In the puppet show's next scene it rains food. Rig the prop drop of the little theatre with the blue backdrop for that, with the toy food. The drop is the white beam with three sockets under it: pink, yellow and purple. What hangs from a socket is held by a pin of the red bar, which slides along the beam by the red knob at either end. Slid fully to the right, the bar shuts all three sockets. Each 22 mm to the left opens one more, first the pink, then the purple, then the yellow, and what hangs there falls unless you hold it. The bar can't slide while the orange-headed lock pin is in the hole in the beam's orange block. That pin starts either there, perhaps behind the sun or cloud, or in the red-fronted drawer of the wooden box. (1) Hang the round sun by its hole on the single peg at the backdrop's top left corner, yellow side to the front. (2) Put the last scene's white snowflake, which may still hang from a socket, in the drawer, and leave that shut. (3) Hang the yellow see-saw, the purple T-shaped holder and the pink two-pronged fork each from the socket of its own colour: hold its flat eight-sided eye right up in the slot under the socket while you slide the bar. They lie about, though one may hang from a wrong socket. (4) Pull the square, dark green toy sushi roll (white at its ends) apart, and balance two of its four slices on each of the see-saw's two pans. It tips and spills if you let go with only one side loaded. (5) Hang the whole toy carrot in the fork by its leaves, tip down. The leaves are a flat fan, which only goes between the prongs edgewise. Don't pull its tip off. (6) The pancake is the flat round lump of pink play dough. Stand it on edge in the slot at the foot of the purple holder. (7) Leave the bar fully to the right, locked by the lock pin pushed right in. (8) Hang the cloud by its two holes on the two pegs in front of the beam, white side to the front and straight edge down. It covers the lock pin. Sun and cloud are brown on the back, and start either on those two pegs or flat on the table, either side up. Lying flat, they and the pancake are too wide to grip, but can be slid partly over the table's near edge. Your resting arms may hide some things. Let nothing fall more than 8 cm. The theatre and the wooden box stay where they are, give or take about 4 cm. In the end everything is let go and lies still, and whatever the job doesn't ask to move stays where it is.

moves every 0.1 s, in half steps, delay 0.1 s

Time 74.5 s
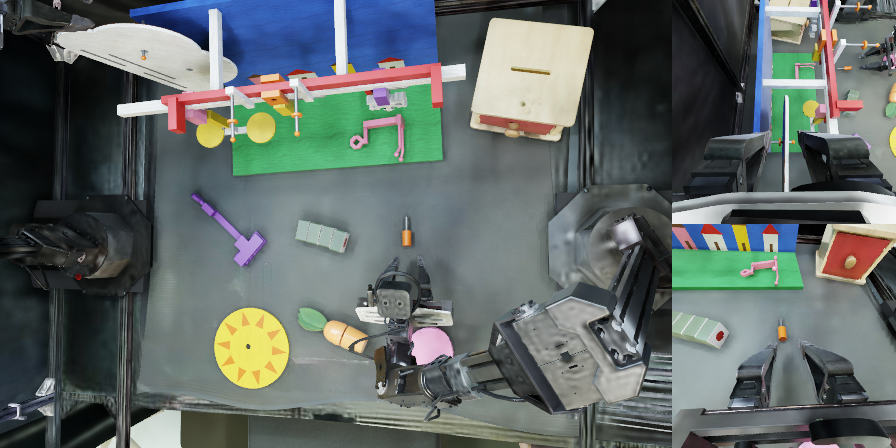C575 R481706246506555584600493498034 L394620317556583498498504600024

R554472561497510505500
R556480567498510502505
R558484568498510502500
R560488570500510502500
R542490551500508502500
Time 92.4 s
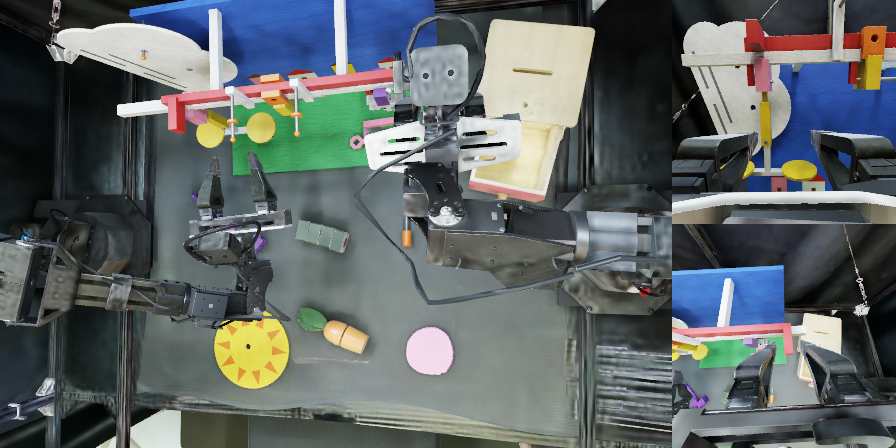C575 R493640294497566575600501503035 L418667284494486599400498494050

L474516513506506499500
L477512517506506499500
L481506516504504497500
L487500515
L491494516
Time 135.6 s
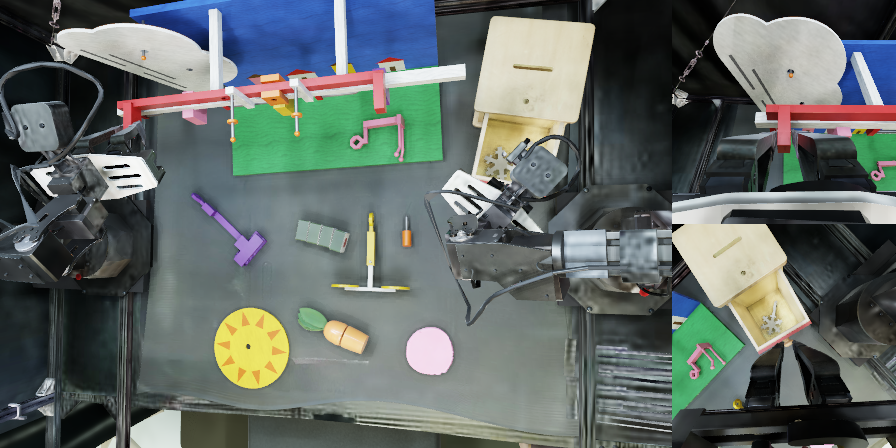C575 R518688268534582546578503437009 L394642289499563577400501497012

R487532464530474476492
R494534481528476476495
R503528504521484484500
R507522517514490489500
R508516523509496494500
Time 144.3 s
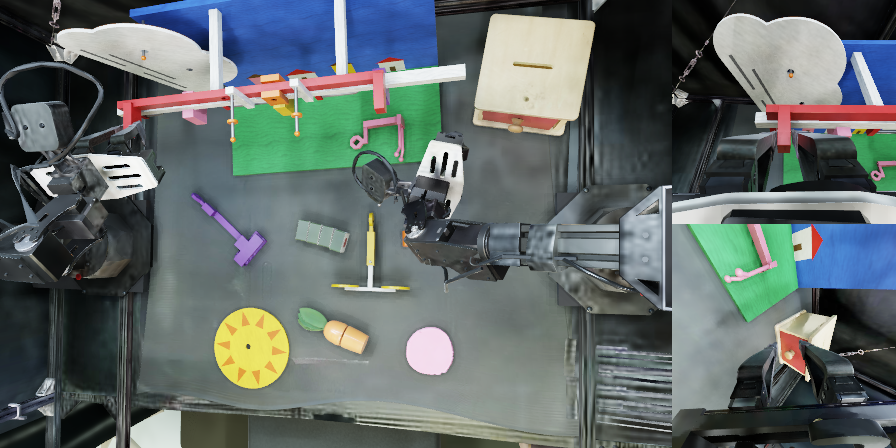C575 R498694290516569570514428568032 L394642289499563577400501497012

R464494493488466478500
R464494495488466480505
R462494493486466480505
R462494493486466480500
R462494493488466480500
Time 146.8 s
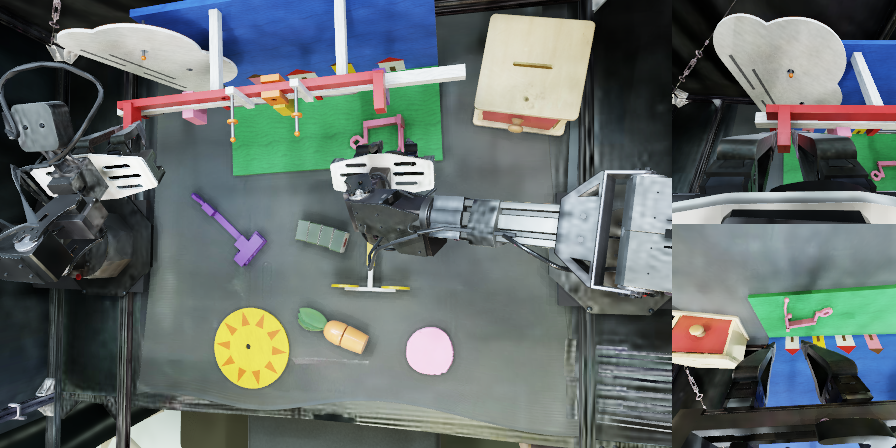C575 R476695291508584553400509500037 L394642289499563577400501497012

R491514504495488495500
R489508498496492499500
R491506498
R492506500
R496508499
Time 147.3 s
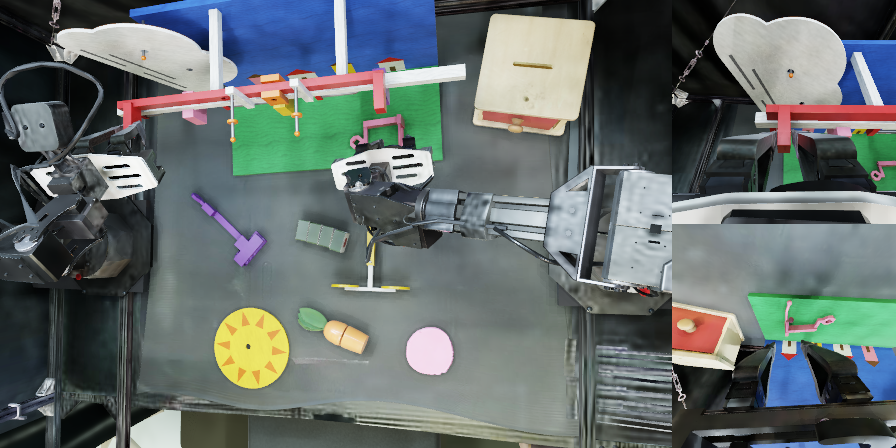C575 R475698293508585552401512496037 L394642289499563577400501497012

R498508500498496500500
R498508500
R498506498
R495502495
R492500491
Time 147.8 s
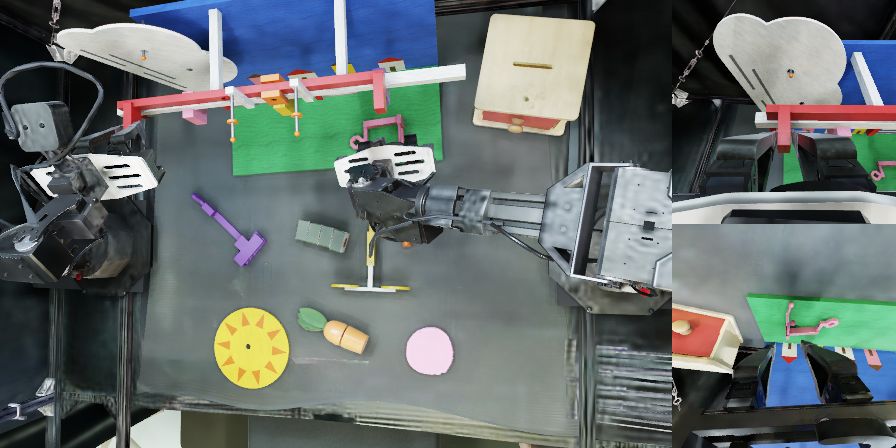C575 R476701294508585552401513495037 L394642289499563577400501497012

R493498493
R493496493
R493494493
R493494493
R493494493
R495496493
R495496493
R495494495
R495494495
R495494495
R495494495
R495494495
R497496494
R495496497
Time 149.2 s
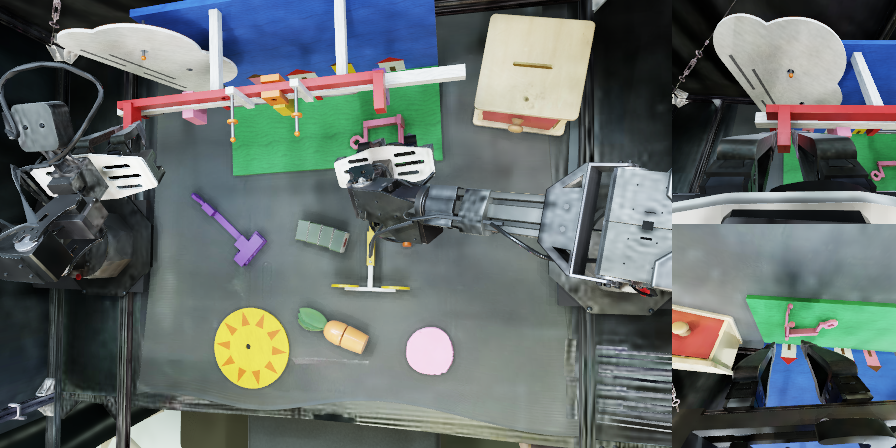C575 R476701294508586551401512494037 L394642289499563577400501497012

hold
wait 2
R499512506
R501526516
R501540526
R508548533
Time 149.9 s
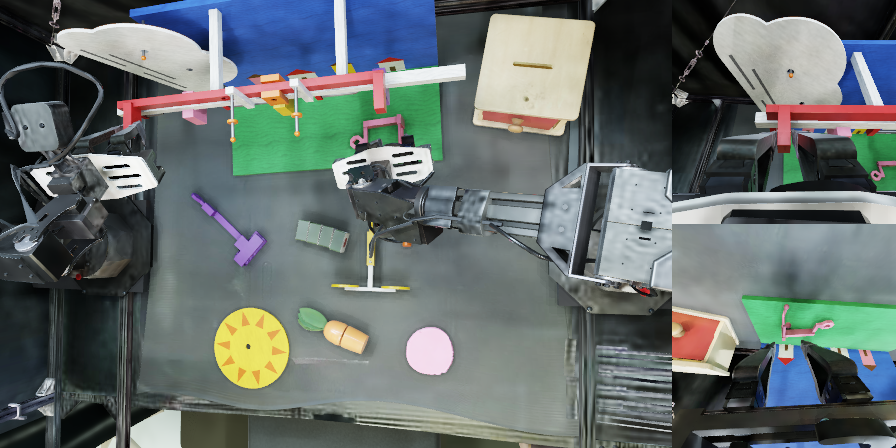C575 R474702294505586551401511492037 L394642289499563577400501497012

R510546533
R509540527
R510534520
R512530518
R511526516
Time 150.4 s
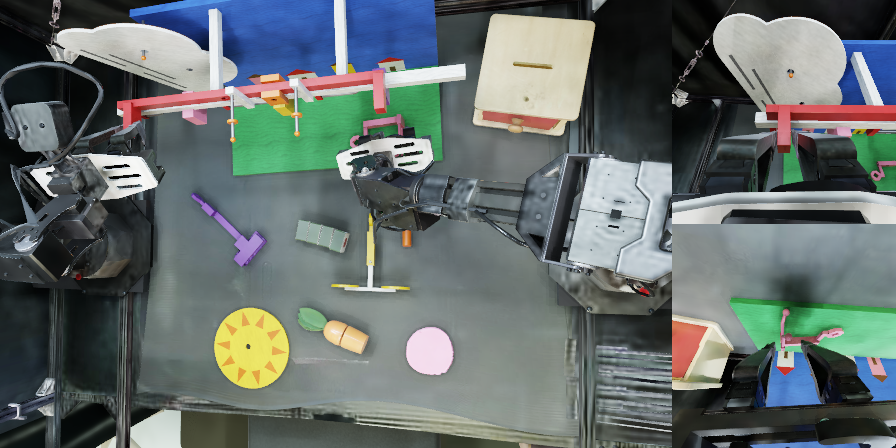C575 R474709299505586551401511492037 L394642289499563577400501497012

R510520512
R510520512
R510522512
R513522514
R512518512
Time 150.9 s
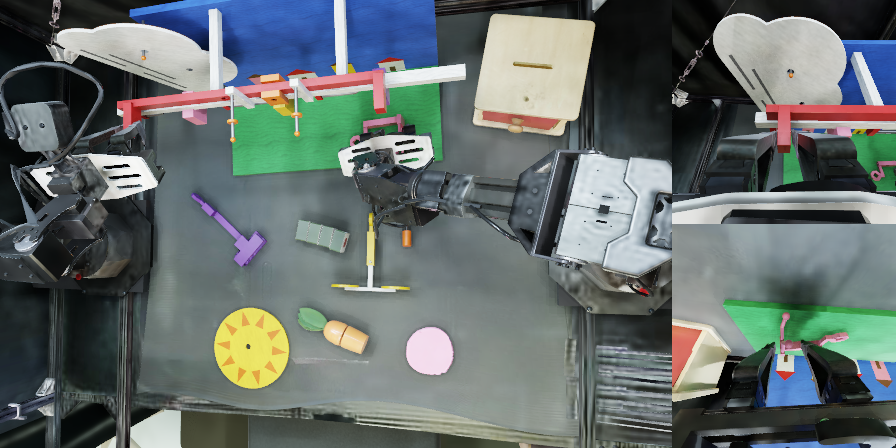C575 R474712300505586551401511492037 L394642289499563577400501497012

R512514508
R509512506
R509510506
R509508506
R509508506
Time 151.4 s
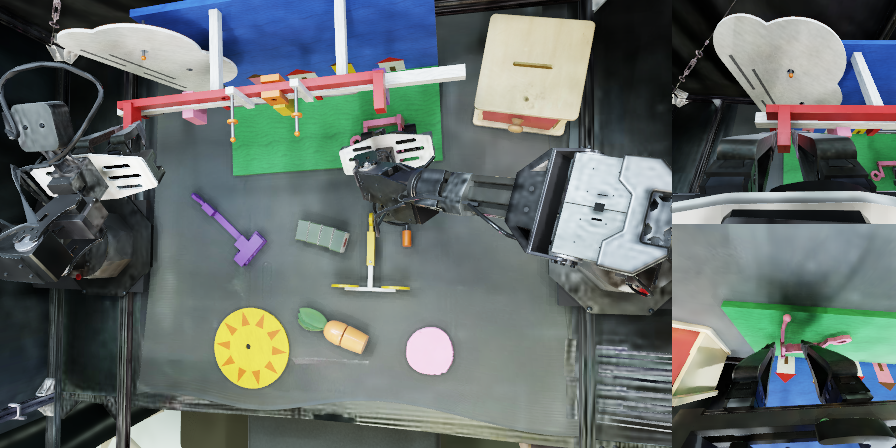C575 R474713301506586551401511492037 L394642289499563577400501497012

R509508506
R509508506
R509508506
R509508506
R507506505
R507506503
R507506503
R507506503
R507506503
R507506503
R507504503
R505502503
hold
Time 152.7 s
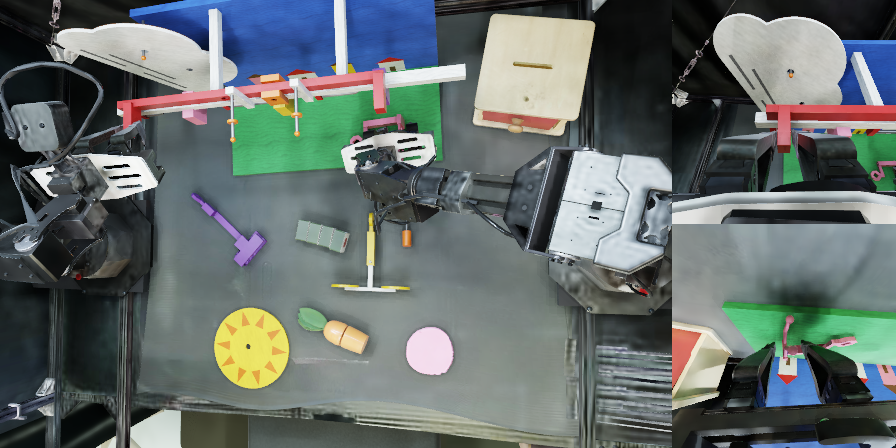C575 R475714302507586551401512493037 L394642289499563577400501497012

hold
hold
R500500500500500500463
R500500500500500500463
R500500500500500500477
R500500500500500500495
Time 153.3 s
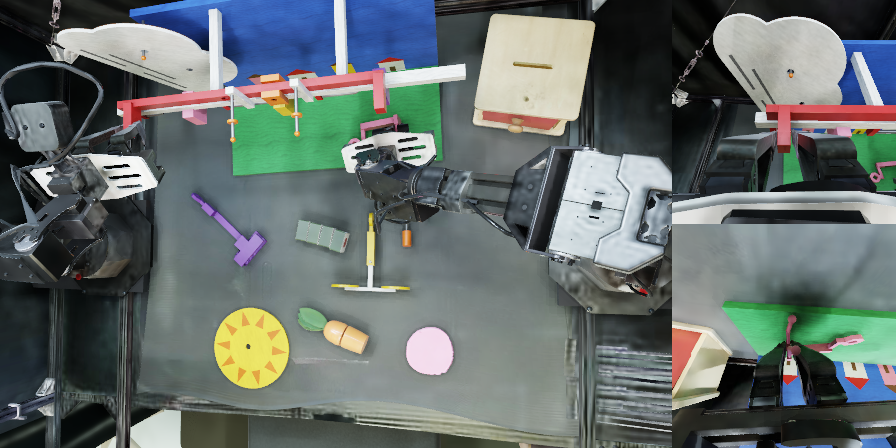C575 R475714302507586551401512493006 L394642289499563577400501497012

hold
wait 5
R496476501
R490450502500500502496
R485434499497504507496
R479430496494508511496
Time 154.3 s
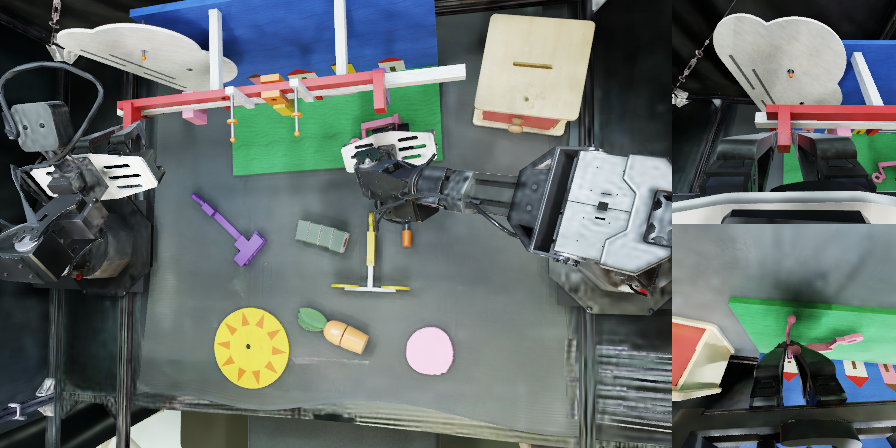C575 R476709301508586550401512494005 L394642289499563577400501497012

R469448488487516517496
R457464478481520520496
R441478467476524525496
R429486457474524525496
R447492465481518518496
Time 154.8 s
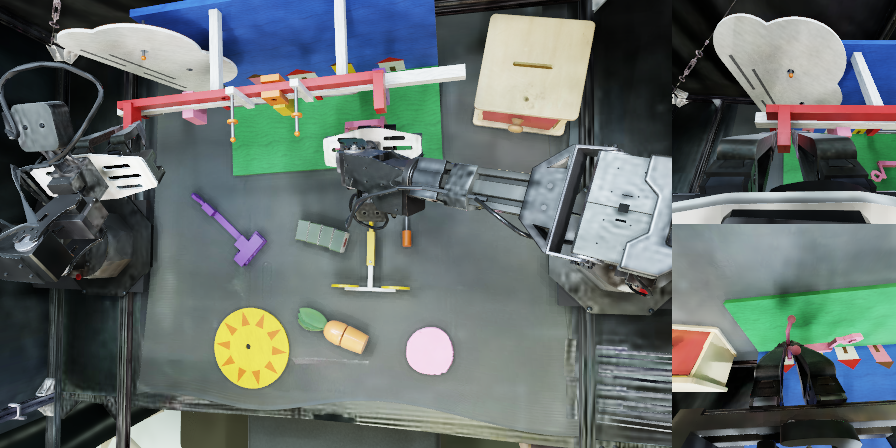C575 R469703297504592539400501506005 L394642289499563577400501497012

R442490462483516518496
R432490454481516520496
R427490451481514520496
R426488445481514520496
R422486442482516522496
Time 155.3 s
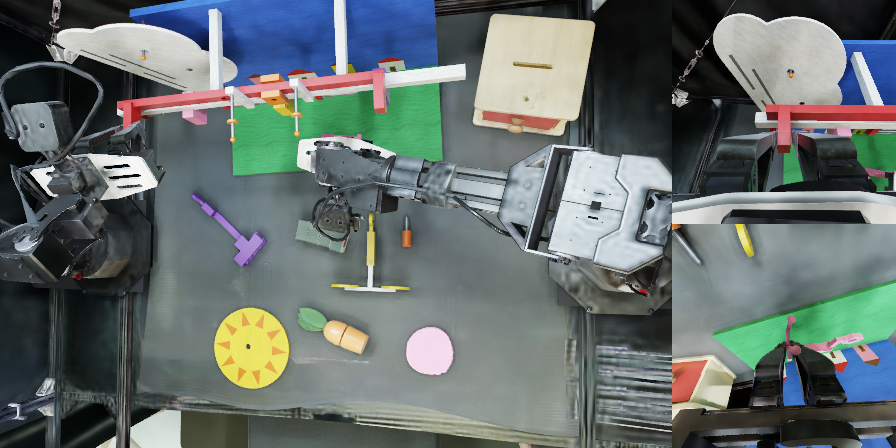C575 R458703289497597525402491520005 L394642289499563577400501497012

R421486440480516522496
R419486438480514522496
R419486438479516520496
R417484437480516522496
R418480434478516523496
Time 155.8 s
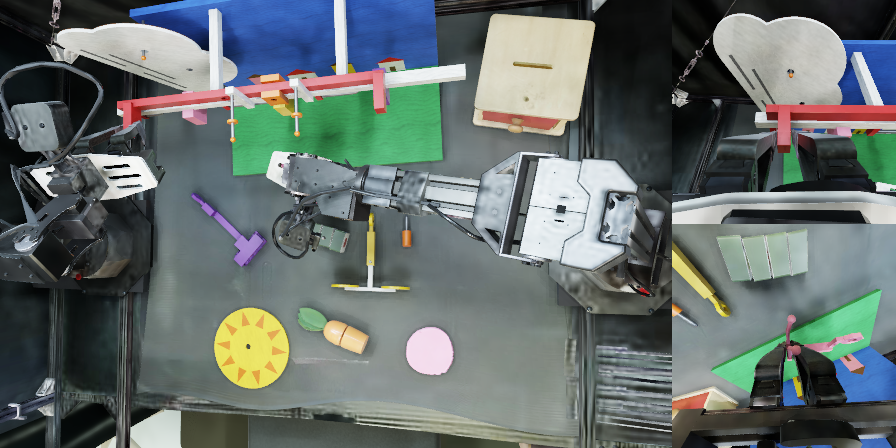C575 R443703278487598512408484535005 L394642289499563577400501497012

R418480434478516523496
R419478438477516521496
R417476437478516523496
R417474437478518523496
R418474436478516523496
